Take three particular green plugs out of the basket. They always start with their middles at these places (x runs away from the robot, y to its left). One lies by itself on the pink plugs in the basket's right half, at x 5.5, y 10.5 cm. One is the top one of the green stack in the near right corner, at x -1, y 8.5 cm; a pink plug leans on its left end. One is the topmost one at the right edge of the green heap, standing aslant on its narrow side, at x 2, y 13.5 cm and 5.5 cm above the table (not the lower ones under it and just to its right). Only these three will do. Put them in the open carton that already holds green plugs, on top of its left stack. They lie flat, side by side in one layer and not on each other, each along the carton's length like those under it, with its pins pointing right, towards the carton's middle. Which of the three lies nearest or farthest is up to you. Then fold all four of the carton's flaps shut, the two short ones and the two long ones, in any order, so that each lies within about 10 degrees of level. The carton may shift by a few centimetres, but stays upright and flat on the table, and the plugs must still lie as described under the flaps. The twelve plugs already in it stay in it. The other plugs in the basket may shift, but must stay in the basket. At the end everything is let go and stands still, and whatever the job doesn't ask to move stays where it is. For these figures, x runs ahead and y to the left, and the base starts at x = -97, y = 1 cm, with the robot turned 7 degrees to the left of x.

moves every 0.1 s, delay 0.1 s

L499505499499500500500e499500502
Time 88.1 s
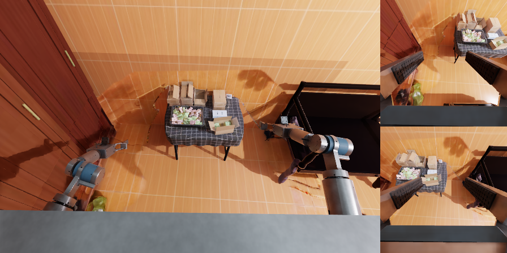C552 R604678402500565576600501499093e607633257 L408697387503568573600497499092e398635243 E500552

R498498500 L496520494495501502500e497499507
R499498500 L491539488489503503500e494499513
L484554481485504504500e490498519
R499498501 L477563473481503504500e488496522
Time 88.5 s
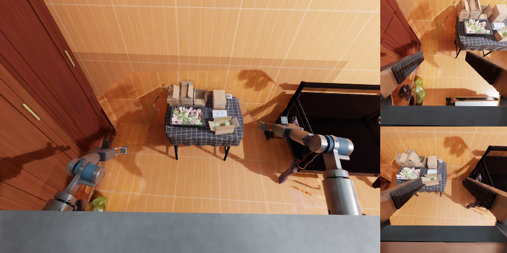C552 R604678402500565576600501499093e607633257 L405708383502576565600500496092e397635246 E500552

L470569462478503505500e486495526
L464567454476503504500e484493528
L460563444474503502500e483491530
L459554438473501500500e483489531
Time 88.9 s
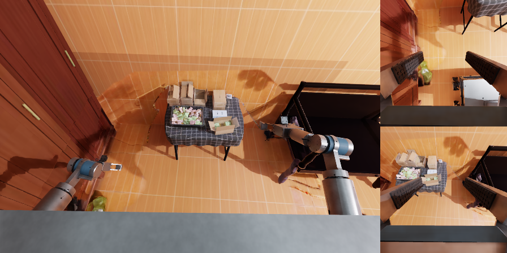C552 R604678402500565576600501499093e607633257 L392738365500593537599504491092e391633256 E500552

L460544432473500499500e483488531
L466530432475499497500e483487529
L471519432477497494500e483485527
L480508438480496492500e485485524
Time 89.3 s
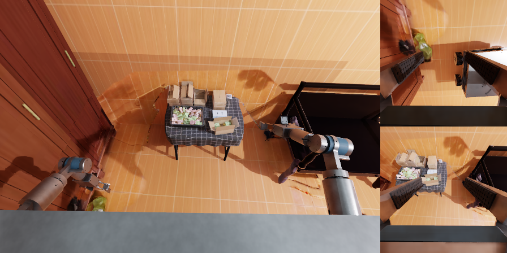C552 R604678402500565576600501499093e607633257 L376755336502600499599497490092e384628269 E500552

L486500444482496492500e486485523
L493494453485496492500e487486520
L498491463488496493500e490488516
L500491474492496494500e493491512
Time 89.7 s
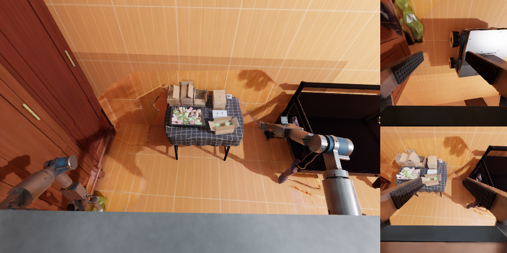C552 R604678402500565576600501499093e607633257 L371756313514596475599485498092e379622277 E500552

L500494485495498496500e495494508
L500497494e498496505
hold
hold
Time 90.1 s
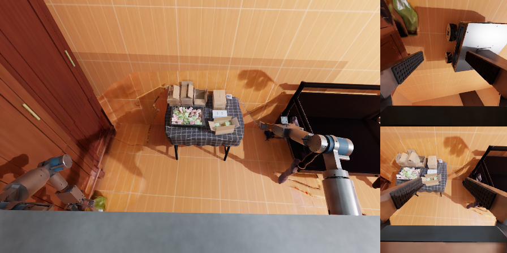C552 R604678402500565576600501499093e607633257 L371754308520593469598480502092e377620281 E500552

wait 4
B505499496
B510499492
B514498490
B518497489
B519496488
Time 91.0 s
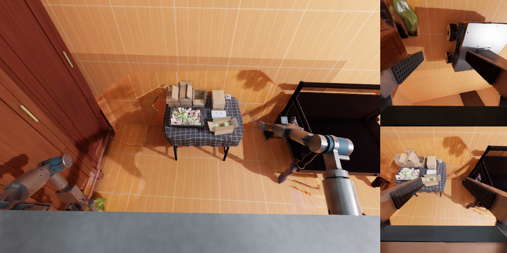C553 R600681398500565576600501500093e605636252 L368757301520593470598480503092e375623274 E500552

B519496488
B519496487
B519496487
B519496487
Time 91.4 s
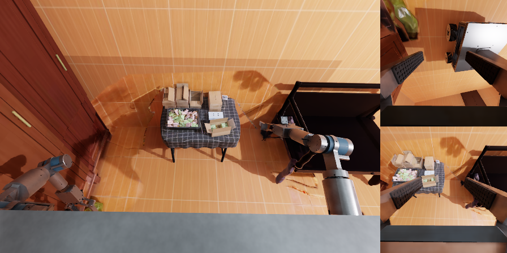C553 R603682394500565576600501499093e607636248 L370758299520593469598480502092e376623272 E500552

B519496487
B519496488
B519497488
B520497488
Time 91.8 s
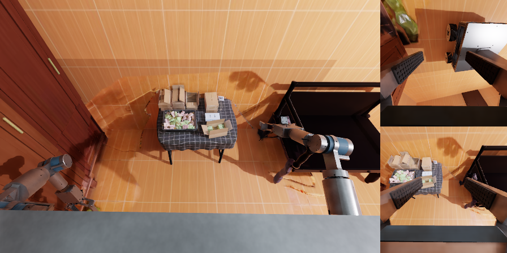C552 R605683399500565576600501499093e609637253 L372758303520593469598480502092e379624276 E500552

B520497488
B520496487
B519496487
B519496487
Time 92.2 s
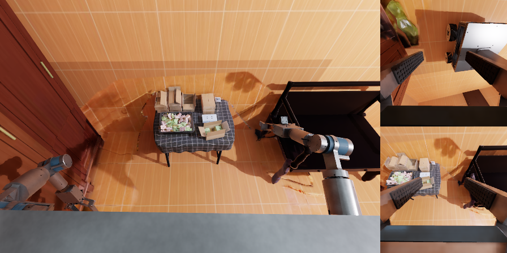C552 R601681395501565576600501499093e603636249 L367757301520593469598480502092e373623274 E500552

B519496488
B519496487
B519496487
B519496487
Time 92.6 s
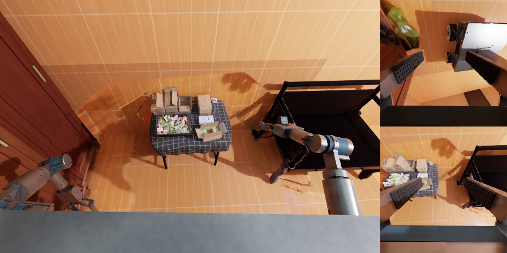C553 R601685391501565576600501498093e603640245 L367761299519593469598480501092e373627271 E500552

B519496487
B519496488
B520496488
B520497488
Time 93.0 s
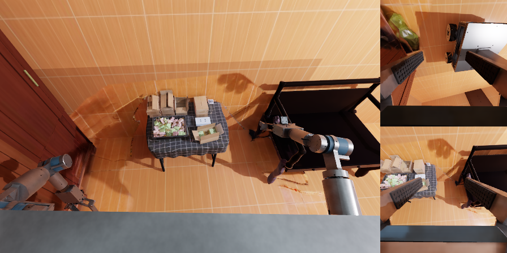C553 R602683392500565576600501499093e605638247 L369759298520593469598480502092e375625270 E500552

B520497487
B519497487
B519496487
B519496487
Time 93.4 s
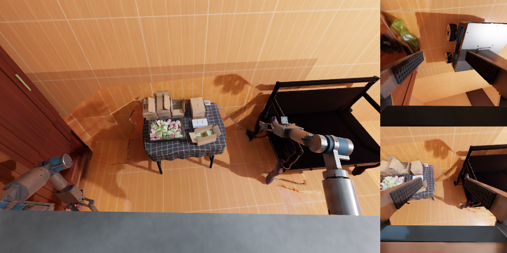C553 R604689395500565576600501499093e607644249 L371765301520593469598480502092e377631273 E500552

B519496488
B519496488
B519496488
B519496487
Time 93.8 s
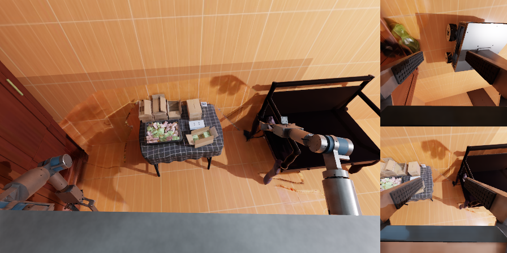C552 R602682399501565576600501499093e605637253 L369758305520593469598480502092e375624278 E500552

B519496487
B520497487
B520497487
B520497488
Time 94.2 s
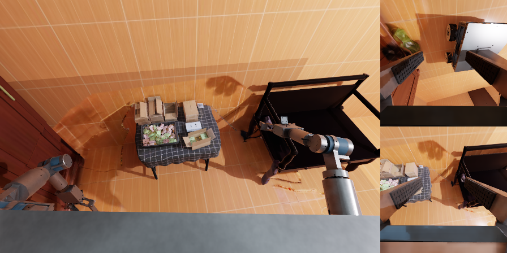C552 R598681395500565576600501499093e601636250 L364757301520593469598480502092e371623274 E500552

B520496488
B519496488
B519496488
B519496487
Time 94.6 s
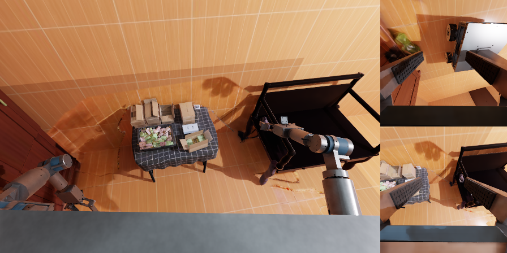C554 R606689392500565576600501499093e609643247 L373764298520593469598480502092e379630271 E500552

B519497487
B519497487
B519497487
B519496488
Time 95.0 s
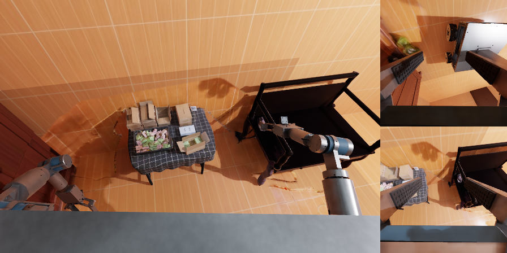C552 R604683398501565576600501499093e606637253 L370759305520593469598480502092e376625278 E500552

B520496488
B520496488
B520496488
B520497487
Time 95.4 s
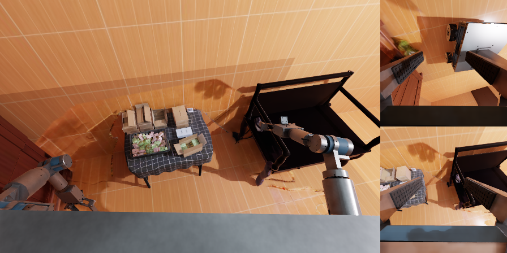C553 R603683396501565576600501498093e605638251 L369759303520593469598480501092e375625276 E500552

B519497487
B519497487
B519496487
B519496488
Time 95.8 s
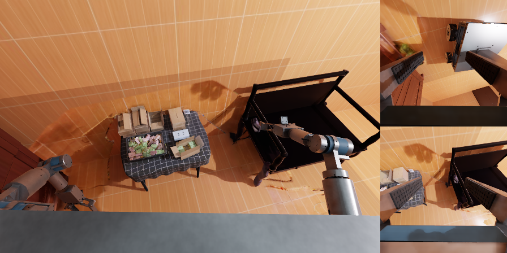C552 R606680400500565576600501499093e610634254 L373755305520593469598480502092e380621278 E500552

B519496488
B519496488
B520497487
B520497487
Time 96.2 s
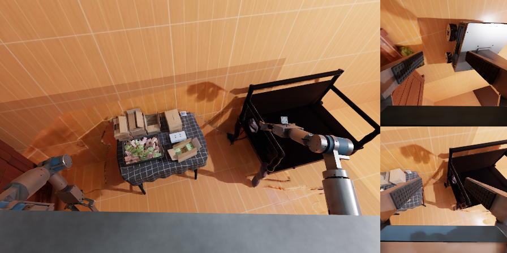C553 R603684396500565576600501500093e607639251 L370760301520593470598480503092e377626273 E500552

B520497487
B520497487
B519496488
B519496488
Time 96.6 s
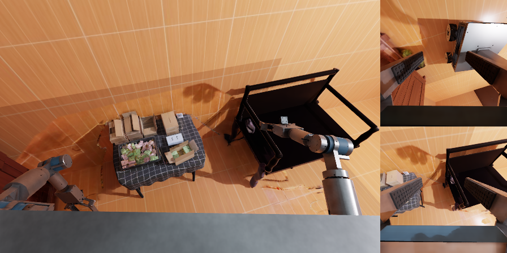C552 R603684399500565576600501499093e607639254 L370760304520593469598480502092e376626277 E500552

B519496488
B519497487
B519497487
B519497487
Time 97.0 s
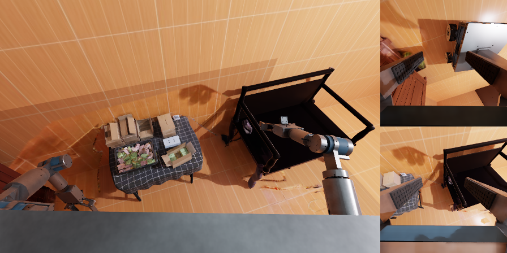C552 R602683400500565576600501500093e606637255 L369759305520593470598480503092e376625277 E500552

B520496487
B520496488
B520496488
B520497488
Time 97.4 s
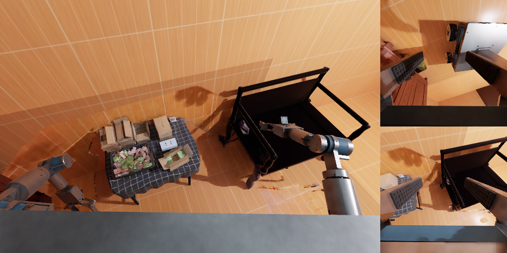C553 R603684398500565576600501499093e606638252 L369760303520593469598480502092e376625276 E500552

B519497487
B519497487
B519497487
B519496487
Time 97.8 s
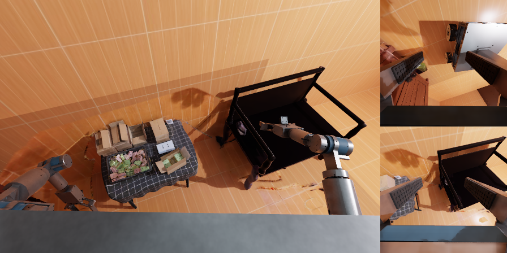C553 R601683395501565576600501499093e604638249 L367759301520593469598480502092e374625274 E500552

B520496488
B520496488
B520497488
B520497487
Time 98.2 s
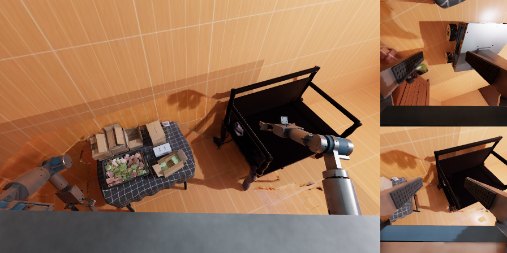C553 R602685397501565576600501499093e605639252 L368761304520593469598480502092e375627277 E500552

B519497487
B519497487
B519497487
B519497488
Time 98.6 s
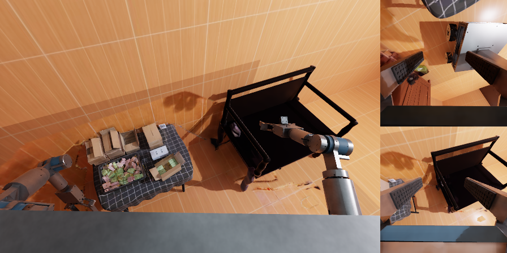C552 R599679402499565576600501500093e604634257 L367755305520593470598480503092e374621278 E500552

B520497488
B520496488
B520496488
B520496487
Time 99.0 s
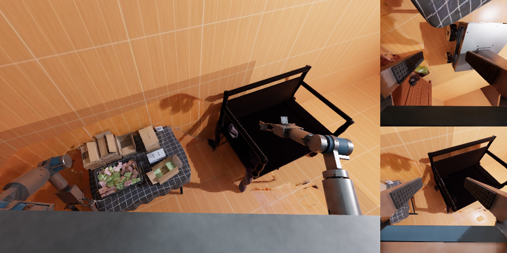C552 R604683399500565576600501499093e607638253 L370759305520593469598480502092e377625277 E500552

B519497487
B519497487
B519497487
B519497488
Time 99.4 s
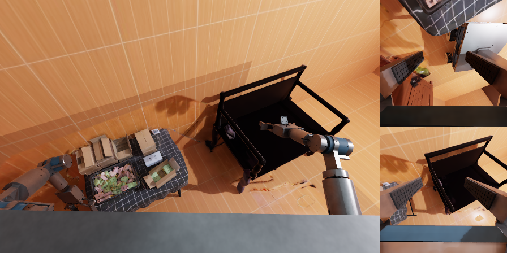C553 R605683396500565576600501500093e609637250 L372758300520593470598480503092e379624273 E500552

B520497488
B520497488
B520497488
B519496487
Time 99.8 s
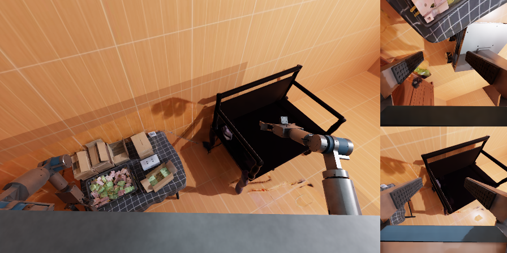C552 R602686399500565576600501499093e605641254 L369762305520593469598480502092e375628278 E500552

B519496487
B519496487
B519497488
B520497488
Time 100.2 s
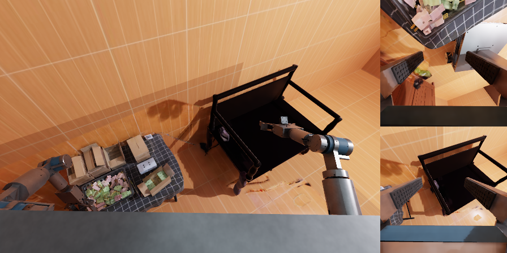C551 R603679402500565576600501499093e606633256 L369755307520593469598480502092e376620280 E500552

B520497487
B520497487
B520497487
B519497487
